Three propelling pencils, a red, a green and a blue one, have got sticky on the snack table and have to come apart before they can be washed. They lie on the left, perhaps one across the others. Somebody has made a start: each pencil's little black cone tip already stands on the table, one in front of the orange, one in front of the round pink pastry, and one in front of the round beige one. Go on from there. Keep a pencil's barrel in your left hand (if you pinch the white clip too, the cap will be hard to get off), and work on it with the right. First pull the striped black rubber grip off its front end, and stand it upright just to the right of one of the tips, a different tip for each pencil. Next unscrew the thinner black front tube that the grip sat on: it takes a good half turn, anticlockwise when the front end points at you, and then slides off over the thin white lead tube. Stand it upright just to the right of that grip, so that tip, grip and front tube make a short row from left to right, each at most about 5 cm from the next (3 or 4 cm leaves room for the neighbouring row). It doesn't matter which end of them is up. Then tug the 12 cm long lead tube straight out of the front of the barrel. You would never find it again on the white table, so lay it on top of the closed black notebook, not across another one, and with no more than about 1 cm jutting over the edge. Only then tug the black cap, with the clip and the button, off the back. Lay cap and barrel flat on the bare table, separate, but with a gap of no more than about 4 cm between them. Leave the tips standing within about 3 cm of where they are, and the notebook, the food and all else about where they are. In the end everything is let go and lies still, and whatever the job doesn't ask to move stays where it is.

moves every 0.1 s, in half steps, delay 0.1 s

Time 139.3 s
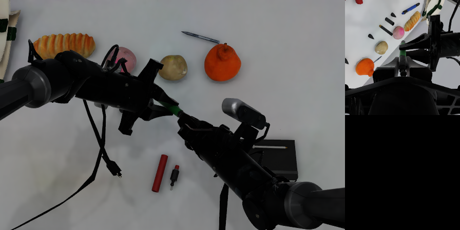C564 R505666330448541575436423499013 L499673340569571512455555429014

R531478464496508494490 L492504512504494502490
R533476465497506496490 L487508518504492502490
R532478467 L479510525505490504490
R529480467 L473514529505490507490
R523488476 L478514523504492506490
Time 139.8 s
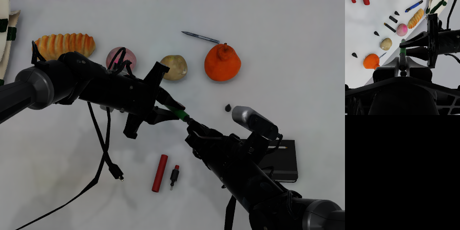C564 R509662325453544577435424504013 L501672338571570510455555430014

R520492476 L486510515503494504490
R520494476 L491508509
R523492476 L491508509
R525490476 L490508511
R523490476 L489506513
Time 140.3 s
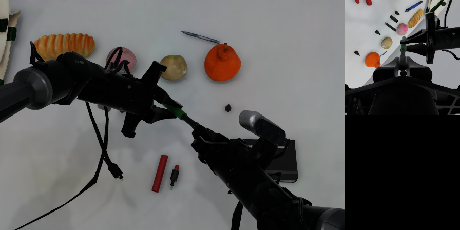C564 R512660322454544577435424504013 L498673340569571514457556429014

R514494480 L515496483497508496490
R509498486 L534488461492516494490
R505500489 L534490461492514494490
R503502488 L525490472494510495490
R503502488 L514492485495506496490
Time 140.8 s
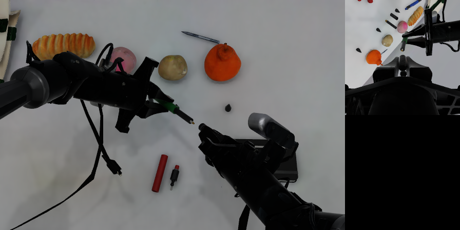C564 R514659321454543578436424505013 L496675342567573517457556429014

R505502489 L504492495
R503502493 L502494501
R503504495 L500494504
R500502496 L499496506
L500496504
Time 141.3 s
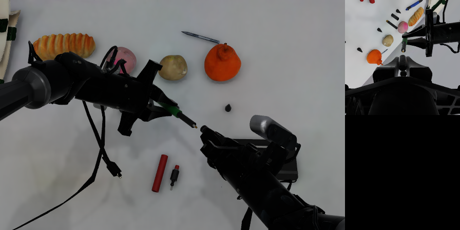C564 R515659320454544577435424504013 L498674340568572514456555429014

L498496504
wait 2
L475500519500492500490
L451500536500484500490
R482506509493498501490 L430500548500478500490
R467512517488496503490 L422502551500476500490
R450516525482496505490 L421502548500476500490
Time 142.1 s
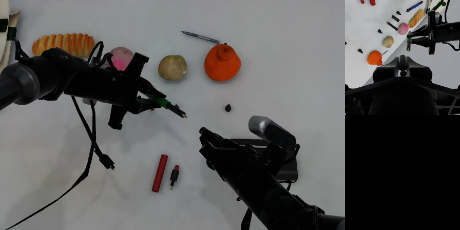C564 R513659320453545576435424505013 L490674346567572519462555426014

R458516522485498504490 L441500534500482500490
R456520527480496504490 L440500531500482500490
R452524535476496504490 L432500534500480500490
R445528540471496504490 L423502536500478500490
R456522532479496503490 L437500529500482500490
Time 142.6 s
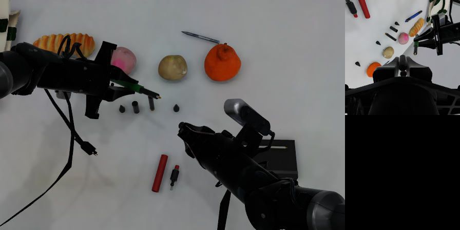C564 R504663325450554568437424514013 L476675354564572528473555421014

R455528538473496500490 L441500525502484501490
R452534548470496499490 L442500523500484500490
R457534548470498497490 L448500519500486500490
R466540552468498493490 L467500513500490500490
R471548559463500489490 L484500506
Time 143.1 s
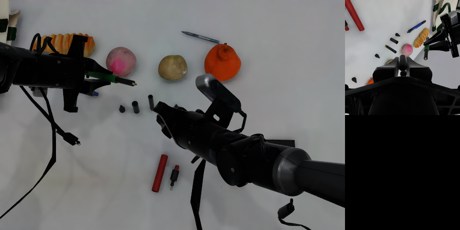C564 R494669333448566554436428526013 L464675359560572535482555418014

R483540549471500491490
R496544549469502485490
R502550555465504481490
R514556562461506475490
R528560560461508470490
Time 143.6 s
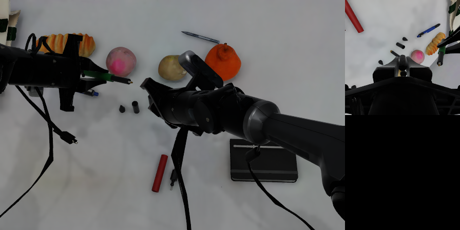C564 R490677343455581537430442541013 L463675359559572536483555418014

R544560552466512466490
R551558547466514464490
R557552539470516461490
R562550537473518460490
R566554530475520459490
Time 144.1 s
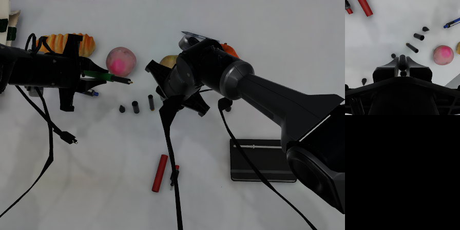C564 R497688353477595519423470556013 L463675359559572536483555418014

R567560526478520458490
R554572517479516465490
R542582509482512473490
R527558504488508483490
R518530504494506490490
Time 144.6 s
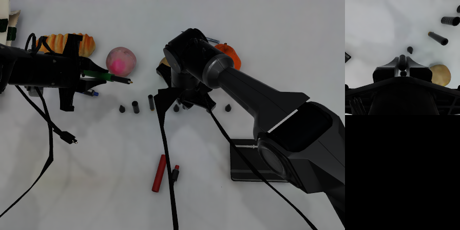C564 R506701356500600506424496564013 L463675359559572536483555418014

R513506506498506495490
R510498507501506498490
R510500507
R510502507
R508506506
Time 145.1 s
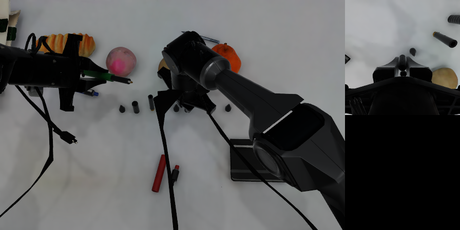C564 R506703356502600505424498565013 L463675359559572536483555418014

R507512503
R504516502
R502520501
R502516501
R502512501
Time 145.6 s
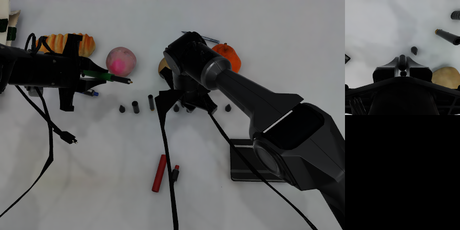C564 R508705356503600504425499566013 L463675359559572536483555418014

R502508501500500500514
R500506500500500500513
R500506500500500500510
R500506500
R500506500
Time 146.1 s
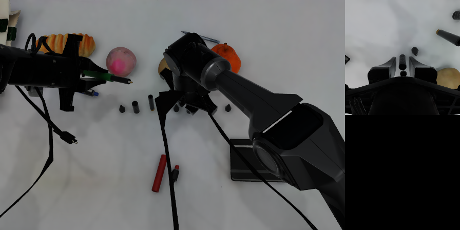C564 R508705356503600504425500566024 L463675359559572536483555418014

R500504500
R500478500504500502500
R500452500507500503500
R498422504512502508500
R494400508518502513500
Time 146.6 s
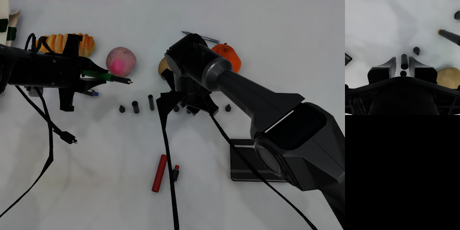C564 R508703356503600505425499567024 L463675359559572536483555418014

R492418507514502511500
R489436508517508519513
R488450507520514527513
R488460506522520533507
R484462506524524538500
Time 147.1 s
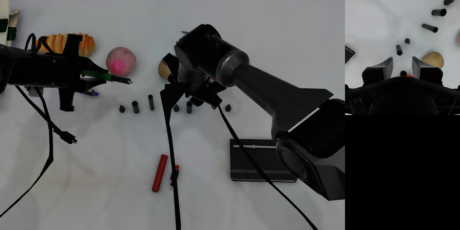C564 R507690357493598517430483569036 L463675359559572536484555418014

R482464500523526540500
R480464495522526542500
R480460486524526543500
R480456477524524543500
R480450468524522543500
